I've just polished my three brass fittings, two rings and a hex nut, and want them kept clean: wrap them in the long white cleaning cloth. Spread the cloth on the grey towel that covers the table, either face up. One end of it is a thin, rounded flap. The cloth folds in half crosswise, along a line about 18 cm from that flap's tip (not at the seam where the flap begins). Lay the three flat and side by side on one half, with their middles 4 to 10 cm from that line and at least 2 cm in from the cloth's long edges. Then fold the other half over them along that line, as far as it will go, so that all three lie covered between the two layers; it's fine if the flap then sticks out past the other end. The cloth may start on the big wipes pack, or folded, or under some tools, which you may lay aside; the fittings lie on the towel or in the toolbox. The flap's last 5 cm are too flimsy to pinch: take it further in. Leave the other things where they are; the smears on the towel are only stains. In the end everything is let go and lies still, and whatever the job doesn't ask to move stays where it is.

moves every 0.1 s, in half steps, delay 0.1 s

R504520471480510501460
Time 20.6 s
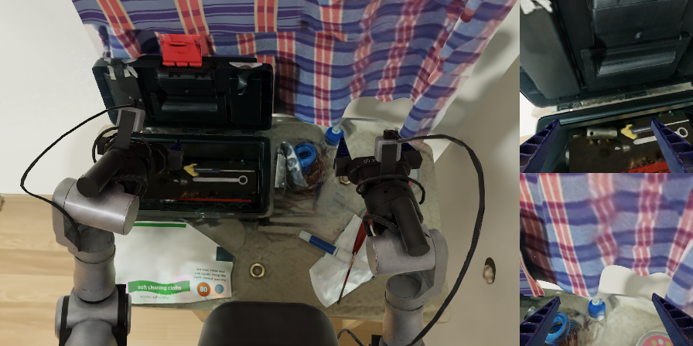C566 R555718372491526596599499510103e566740260 L443722373515558580598502480103e421730282

R509540442458520504460
R502534433454522505460e518470552
R504534435456524503469e529462556
R508538434456522501482
R504540435454522503494
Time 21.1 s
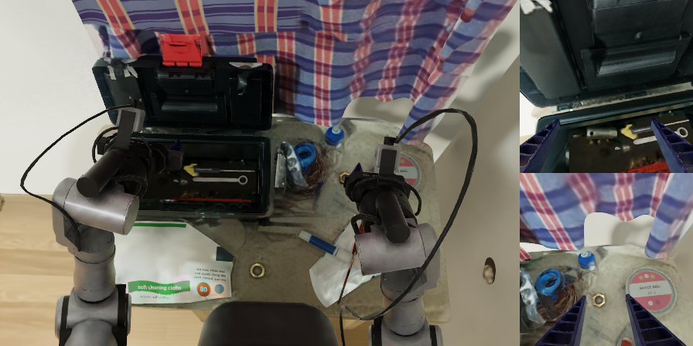C566 R556728357505559581599504491043e570732269 L443722373515558580598502480103e421730282

R519554422445524500500e679300544
R525566411438528501500e615322537
R527566411440530503500e557376526
R512554429451522507500
R496556434451518513500
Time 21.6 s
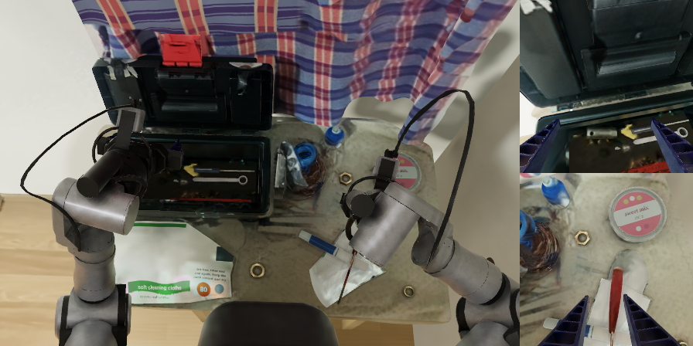C566 R557742338512589544595502470040e598700278 L443722373515558580598502480103e421730282

R496556436452520515500e499486506
R501532464473512508500
R503508493494504501500
hold
hold
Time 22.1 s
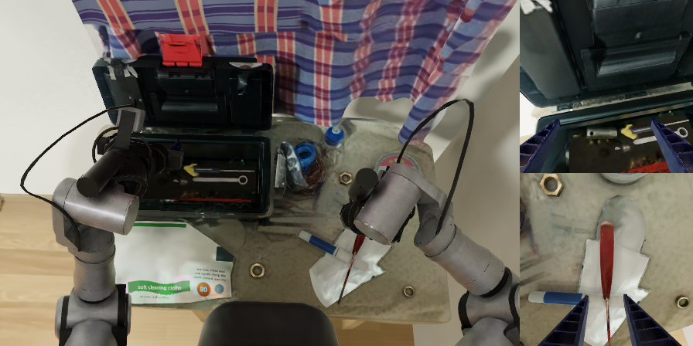C566 R556750328508598519592500461040e598698279 L443722373515558580598502480103e421730282

hold
R503530506496502501500
R505558509490504503500
R507570505486504504500
R507568507488504504500e500496502
R505552505494502503500e506482501
R509532505
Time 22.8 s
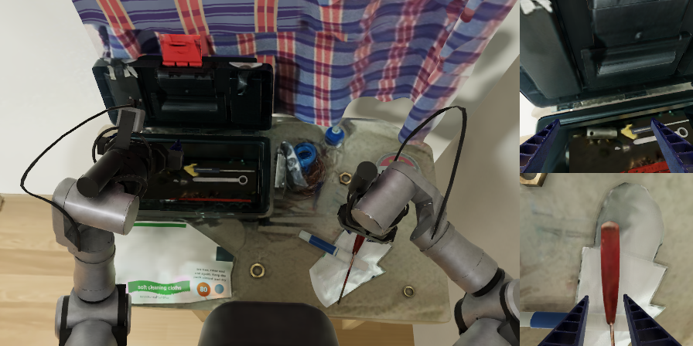C566 R556764330505599512591501458040e597700279 L443722373515558580598502480103e421730282

R502516500
R502506498
hold
hold
hold
R500502500498500500460
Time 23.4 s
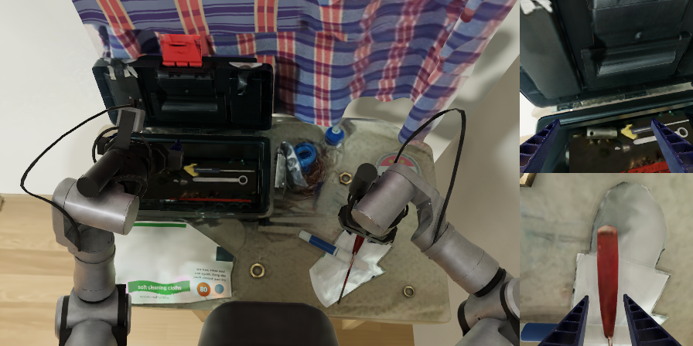C566 R557767330505599512591501458040e597700279 L443722373515558580598502480103e421730282

R500500500500500500460
R500500500500500500474
R500500500500500500480
R502500500500500500480
R500500500500500500480
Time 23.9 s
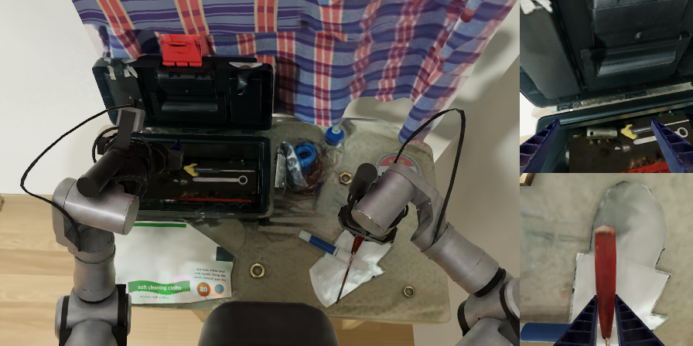C566 R557767330505599511591500458020e597699280 L443722373515558580598502480103e421730282

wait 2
R494464503500504500490
R490430503500508498490
R466444515504528497490
R446478518506546497490e462476544
R436498516503548495490e453478548
R440500519503548493490
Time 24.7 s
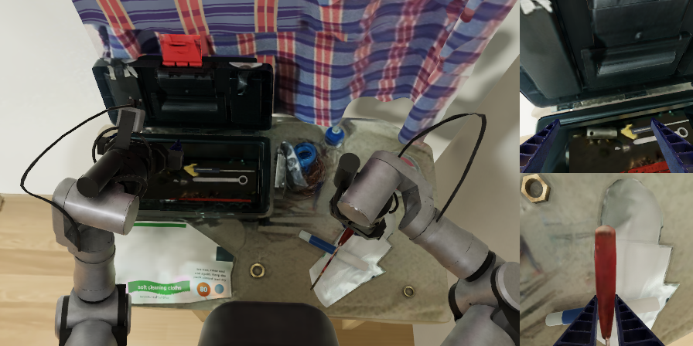C566 R549758332509599511577500436020e591695286 L443722373515558580598502480103e421730282

R438504518503548495490
R440504519505550495490
R440510517503550495490e439484536
R440518517503548495490e436480534
R470538513503528495490
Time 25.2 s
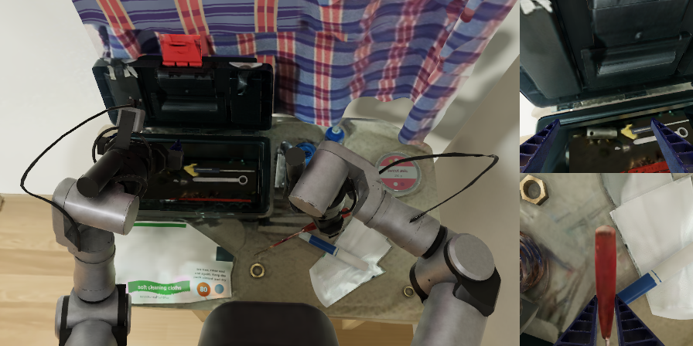C566 R532760337518598507539500408020e576695296 L443722373515558580598502480103e421730282

R488558504500508498490
R504550497
R502532498e500492502
R502514502e505484503
R505502503
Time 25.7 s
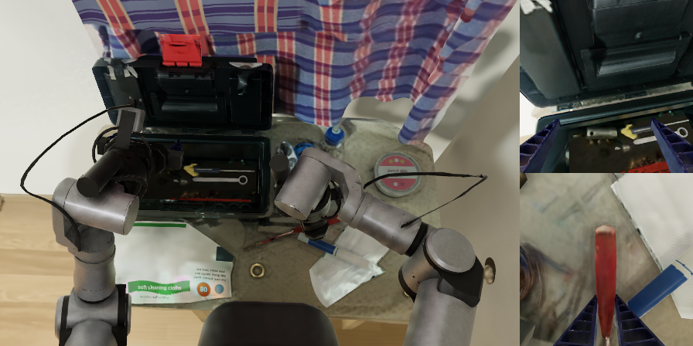C566 R529770338519598506532500405020e572696298 L443722373515558580598502480103e421730282

hold
hold
hold
hold
R500500500500500500514
R500500500500500500507
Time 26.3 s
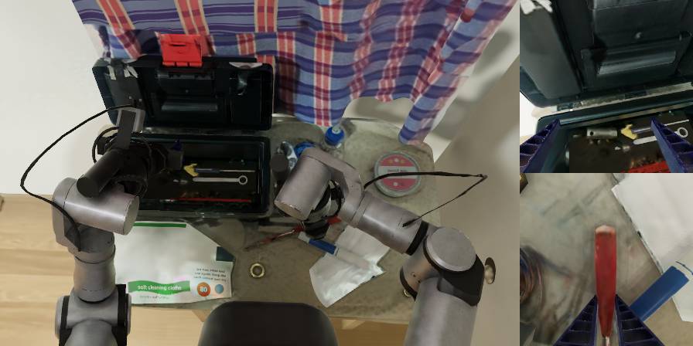C566 R530770338520598506532499405020e572695298 L443722373515558580598502480103e421730282

R500500500500500500505
hold
hold
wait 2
R496480499
R491460497
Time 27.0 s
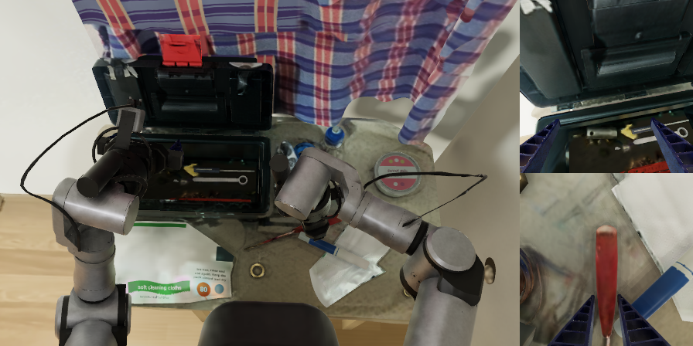C566 R530770338520598506531499405027e572694298 L443722373515558580598502480103e421730282

R497446490503514504500
R507444479501530508500e536456495
R520458473502542514500e556458483
R532472471504550514500
R535482462500552516500
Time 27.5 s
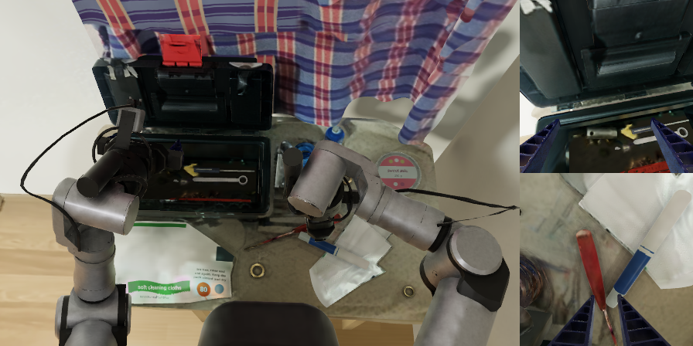C566 R532758333514599503505502400027e580687296 L443722373515558580598502480103e421730282

R531482463500552516500
R531482465500554516500
R529482463500554516500e565476450
R519490477501530508500e540480468
R507500491
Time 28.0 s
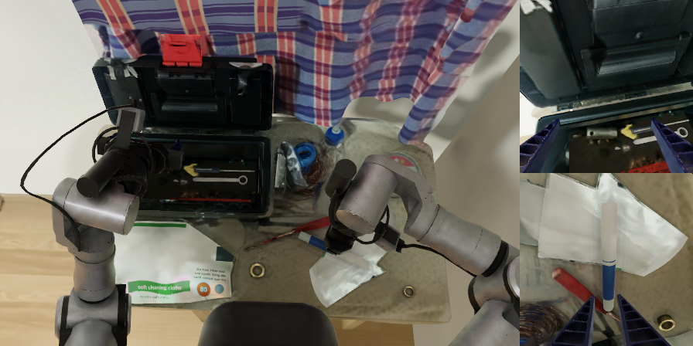C566 R540753325500600500458500409027e595684286 L443722373515558580598502480103e421730282

R499504496
hold
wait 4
R500526500500500500509
R500552498500500500509
R499562492498500500506
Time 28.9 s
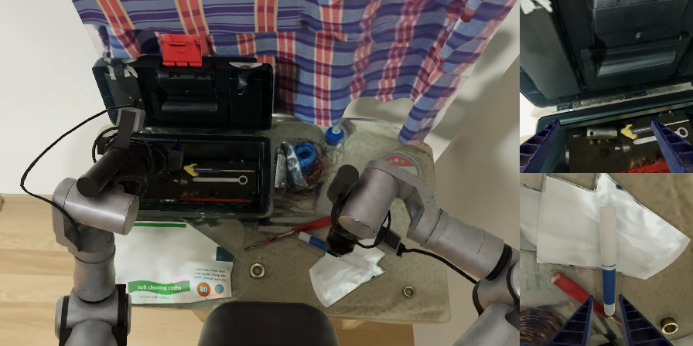C566 R540757324500600501457501410033e597685284 L443722373515558580598502480103e421730282

R501560496
R502544498
R502530498
R500514500
R500506498
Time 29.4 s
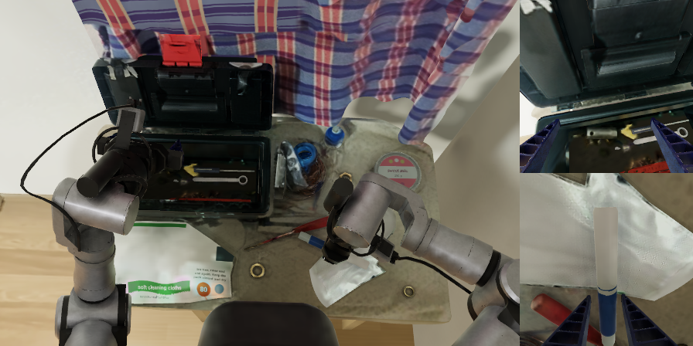C566 R540768324500600500457500410036e596690284 L443722373515558580598502480103e421730282

hold
hold
hold
hold
hold
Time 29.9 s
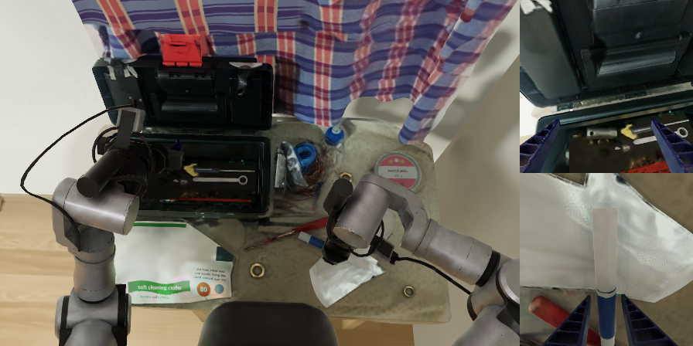C566 R540768323500600500457500410036e596690284 L443722373515558580598502480103e421730282

hold
hold
hold
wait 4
R500500500500500500463
R500500500500500500463
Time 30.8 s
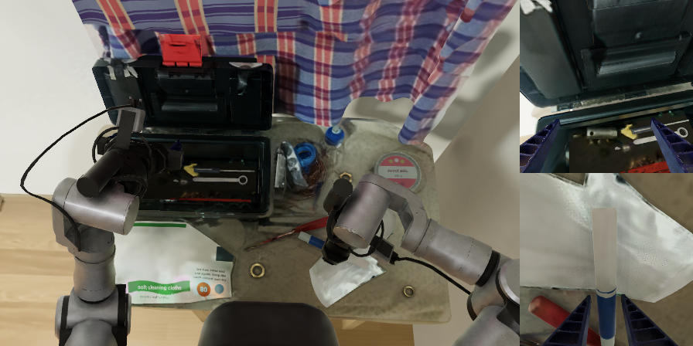C566 R540769323500600500457500410029e596690284 L443722373515558580598502480103e421730282

R500500500500500500478
R500500500500500500480
R500500500500500500480
R500500500500500500480
R496470501500496500490
R494440501500490500490
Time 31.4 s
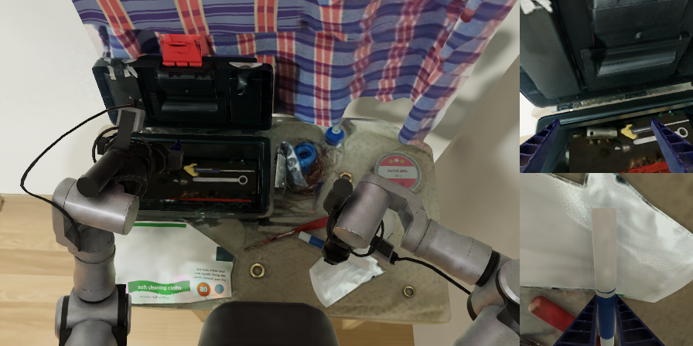C566 R540768323500600499457500410020e596690284 L443722373515558580598502480103e421730282

R479448509502470502490
R467474509503454504490
R460492506501450504490
R465498507500450502490
R464500505498450502490
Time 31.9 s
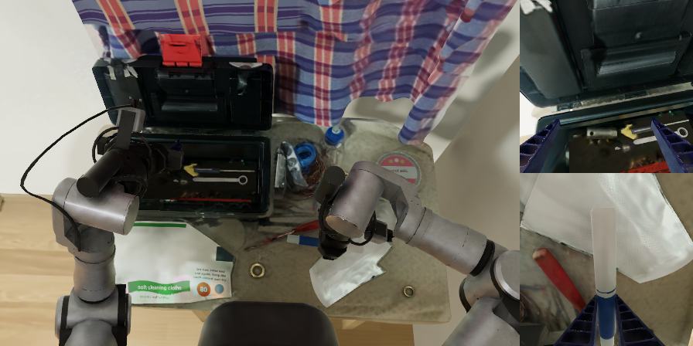C566 R533760324498600500491500400020e592688288 L443722373515558580598502480103e421730282

R464498505498452502490
R463502508500452502490
R463508508500450502490
R476532504500468500490
R490552501500488500490
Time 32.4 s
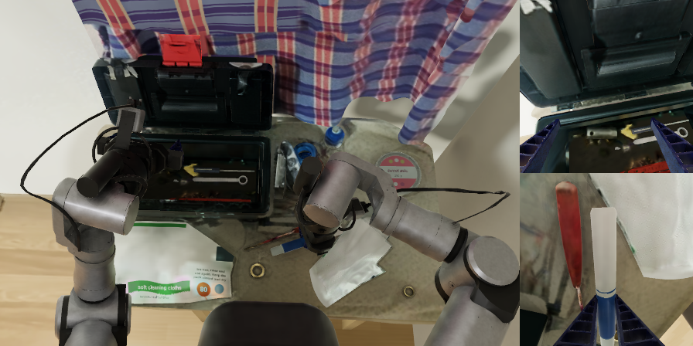C566 R523762326496600499535500406020e584690293 L443722373515558580598502480103e421730282

R500546498
R502530498
R500514500
R500506498
hold
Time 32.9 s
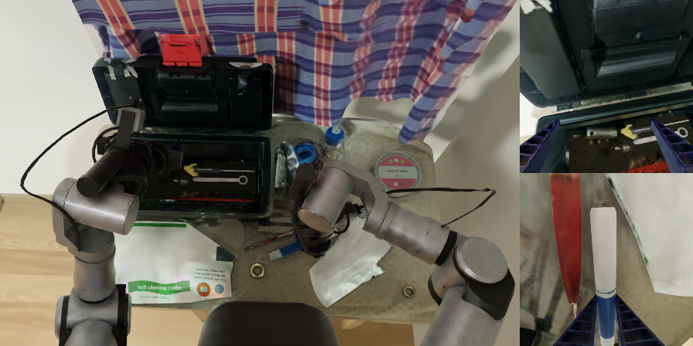C566 R523770326496600499538500407020e583694293 L443722373515558580598502480103e421730282

hold
R500502498500498500514
R500502498500498500509
R500500500500500500506
hold
hold
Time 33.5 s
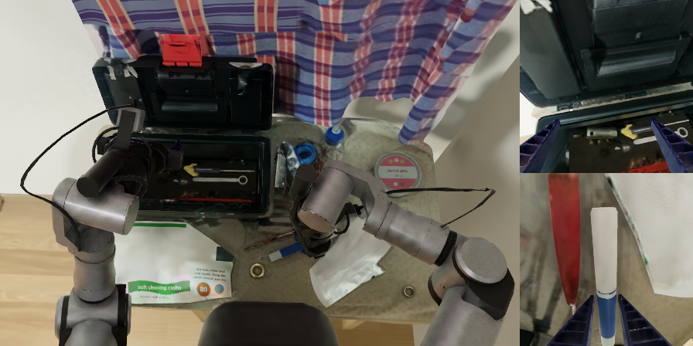C566 R523770326497600498538500408029e583693293 L443722373515558580598502480103e421730282

hold
R502478500
R502458502
R508444513502498498500
R515442518503498495500
R542458550507492491500
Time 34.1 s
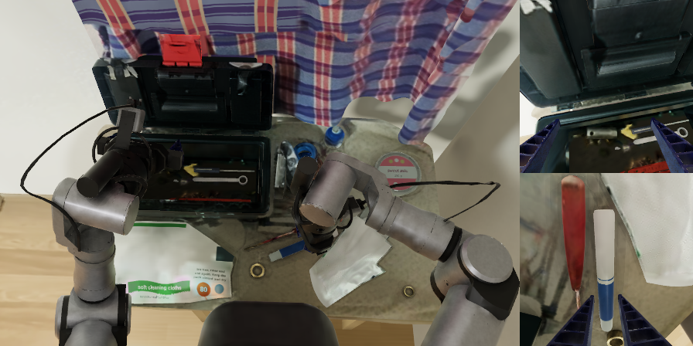C566 R524762327498600498539499408029e583690294 L443722373515558580598502480103e421730282

R568478575510488484500
R580488585509490480500
R577490583509488480500
R566494591509490482500
R559498596507492483500
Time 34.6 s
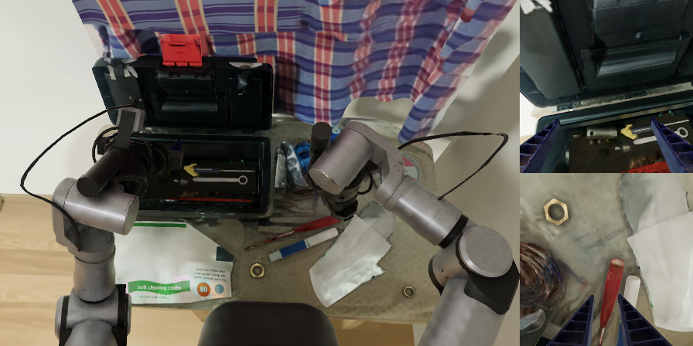C566 R541757346512599507550500414029e579684297 L443722373515558580598502480103e421730282

R544504605508496485500
R535510608510498486500
R519506562505500493500
R511500517
R504498501
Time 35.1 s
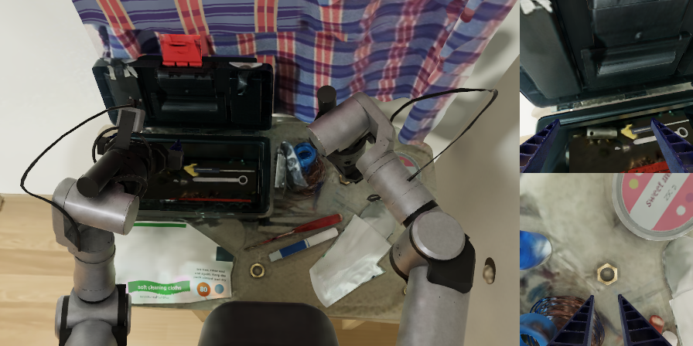C566 R549759367522597514554500416029e564684302 L443722373515558580598502480103e421730282

hold
hold
hold
R507520503500500500513
R513544504500500500513
R516554502500502498508
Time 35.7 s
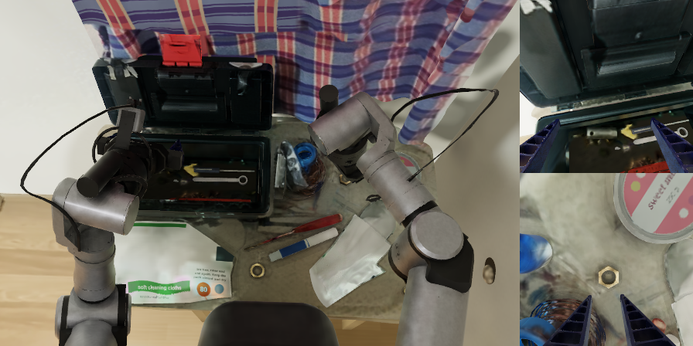C566 R550761368521597514554500416037e563684302 L443722373515558580598502480103e421730282

R515548504
R509534505
R508526501
R506514501
R504506499
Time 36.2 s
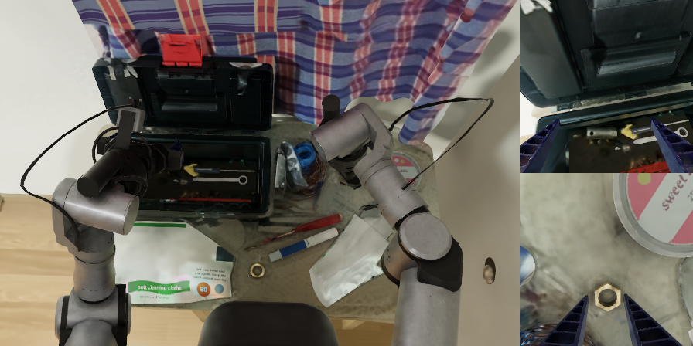C566 R552770369522597514554500416041e561689302 L443722373515558580598502480103e421730282

hold
hold
hold
R500502500500500500460 L500500500500500500460
R500502500500500500460 L500500500500500500460
R500502500500500500472 L500500500500500500460
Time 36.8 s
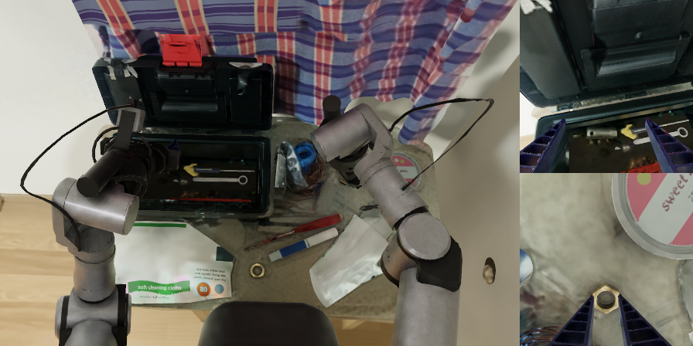C566 R552770369522597514554500416028e561689302 L443722373515558580598502480081e421730282

R500502500500500500472 L500500500500500500475
R500502500500500500472 L500500500500500500487
hold
hold
hold
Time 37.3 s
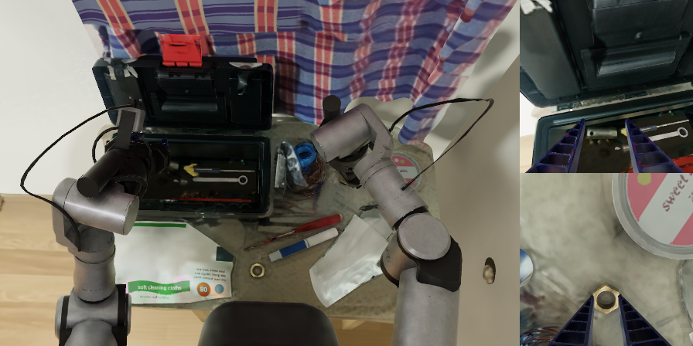C566 R552770369522597514554500416028e562689302 L443722373515558580598502480046e421729282

hold
R499462496
R499422494
R490426459502488502490 L526504458491520505500
R481456416502478502490 L550508416480538513500e456476505
R482484381498470500490 L556502404478542515500e429458509
R477492376498470500490 L556506404478544515500
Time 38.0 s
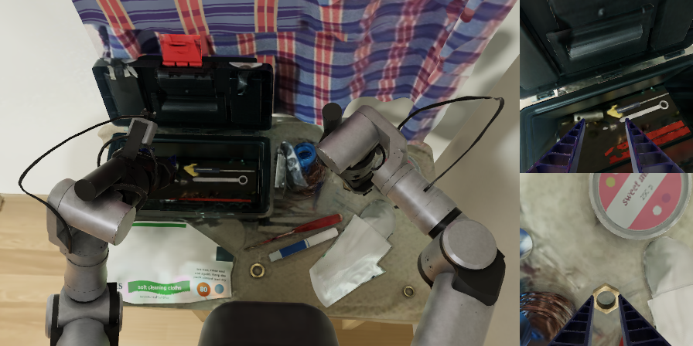C566 R552758357521596516560500420028e577683297 L450724362525567570593504462046e416726282

R477498376498470500490 L556508403478544515500
R477498378500470500490 L554508403478544515500e439430513
R479496378500472500490 L557512406480544517500
R481496377500472500490 L557518408480544515500
R484498379500472500490 L562534414482542515500e499468520
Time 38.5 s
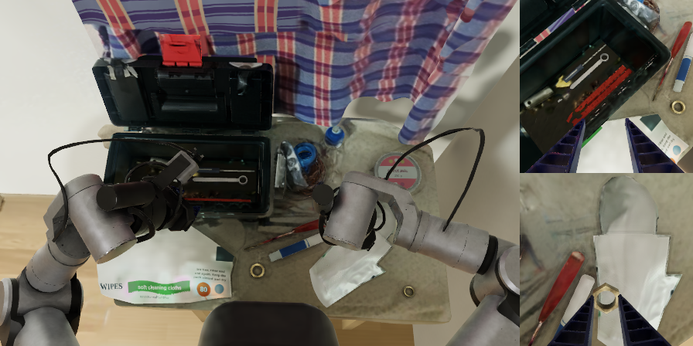C566 R547758326516597520578500437028e594681287 L466727336539583540569503427046e402712286

R484498379500472500490 L561546424486538514500e509480519
R490528419500480500490 L563564436490536512500
R496560458500490498490 L565574446493534509500
R499558480 L562582452493530509500e519510507
R499540490 L560586458495526509500e515502508
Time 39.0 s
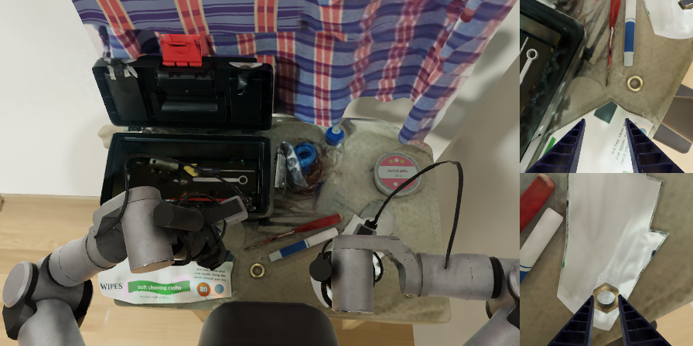C566 R544765306513596523587500451028e599683282 L483741318539590518541501409046e407711290

R502518500 L555588463497526509500
R502506498 L558588459495528507500
L533552475497514505500
L507516491e501492506
Le493486507
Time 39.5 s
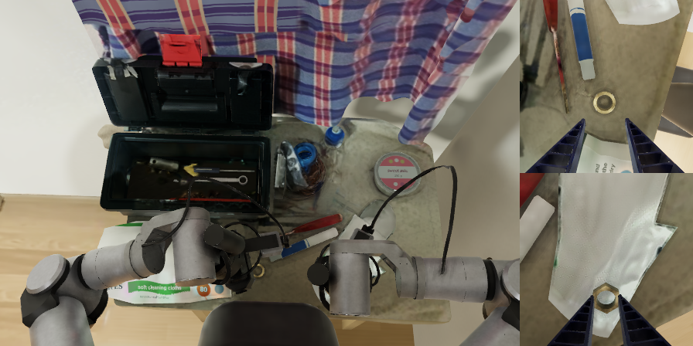C566 R544769305513597523587500451028e599686282 L495759310537593509523500403046e413715291

hold
hold
hold
R500500500500500500514
R500500500500500500508
R500500500500500500506
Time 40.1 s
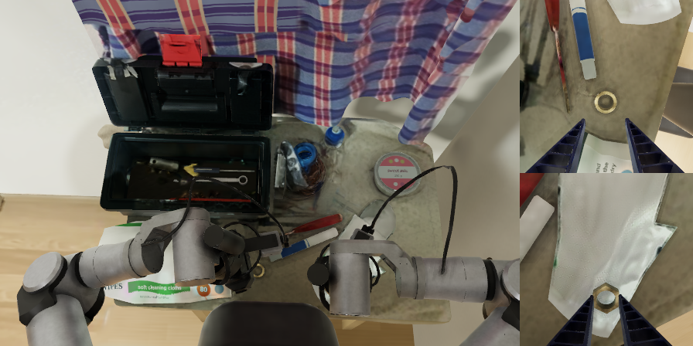C566 R544769305513597523587500451033e599686282 L494759311537593509524500403046e412714291

hold
hold
hold
R497480496
R495460491
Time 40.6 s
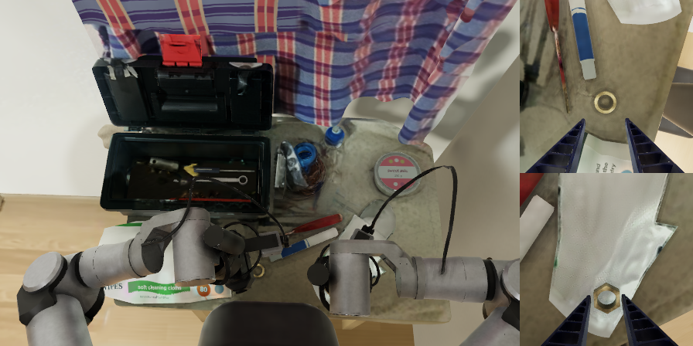C566 R544768304513597522587499450036e600684281 L495759311537593509524500403046e412714291

R513450492498494502500 L510532502
R533450489496488503500 L519564503e503512493
R570470493492482503500 L514564500e503510495
R594490494489474506500 L507544503
R612500493487478506500 L507522503
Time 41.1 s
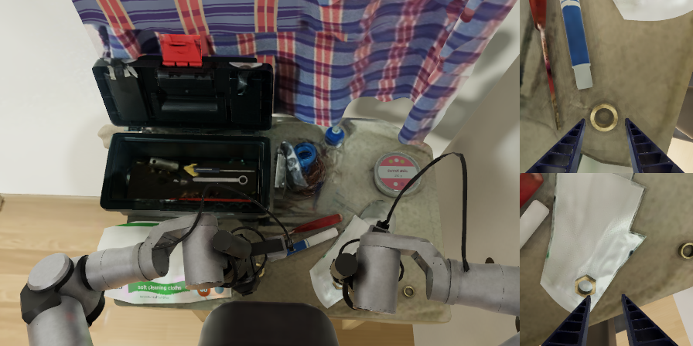C566 R554759302508598518593499462036e607675272 L498769311537593509523500403046e413715290

R612500493486478504500 L502510500
R612498493486478504500
R610500493486478504500
R568500498492490501500
R520500499
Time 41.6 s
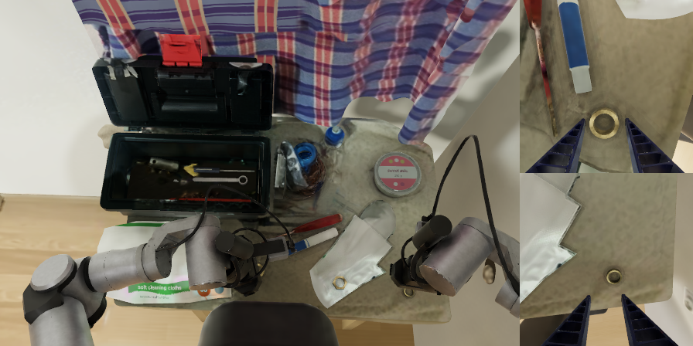C566 R582759300502600507599500484036e614663251 L498771311537593509524500403046e414716290

hold
hold
hold
R500524498 L500500500500500500460
R500548498 L500500500500500500460
R501554494 L500500500500500500468
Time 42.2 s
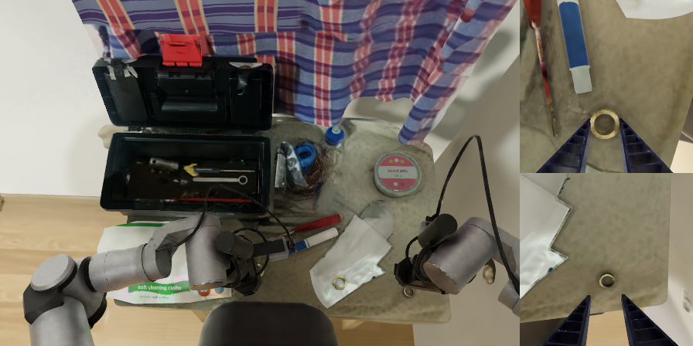C566 R582762300501600507599500484036e615663251 L498771311537593509524500403032e414716290

R501548496 L500500500500500500470
R502534498 L502462500500500500470
R502524500 L504424499500500500470
R502512502 L546426495
R502506500 L583454485
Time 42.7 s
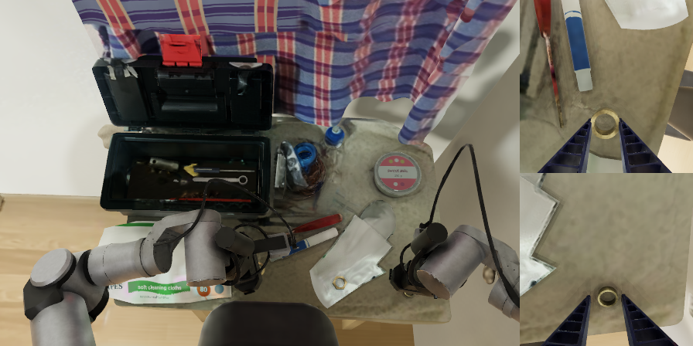C566 R582771300501600507599500484036e615668254 L500762311536593509524500403031e417713293

L605478474500498500490
L610492475e603474529
L609500473e603468523
L608500478502498502490
L571530485
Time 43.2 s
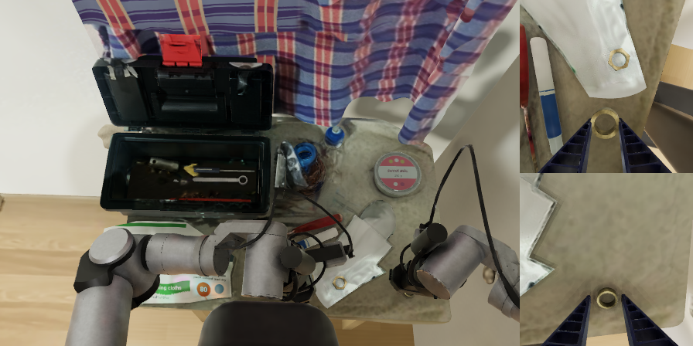C566 R582771300501600507599500484036e615668254 L527758304537593509526500403031e440709300

L531560493
L504560499e497508496
L500540498e494496503
L496516503
L498504500
